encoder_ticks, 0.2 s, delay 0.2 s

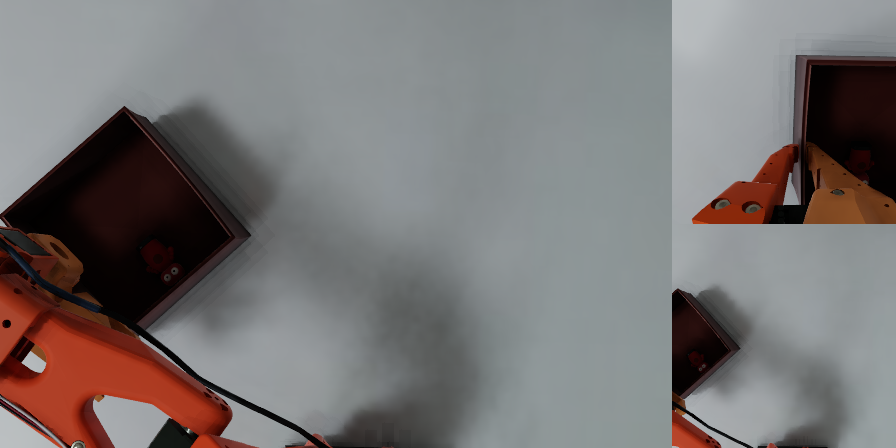R joints -57 37 -37 92 82, 134 215 60, -2 -1 -100, 71 -71 -1, 3. Camera 172 42 577, 4 -4 -100, 4 -100 4
1405,2466,1623,3099,2978,3

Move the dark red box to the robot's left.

1399,2463,1691,3029,2974,0
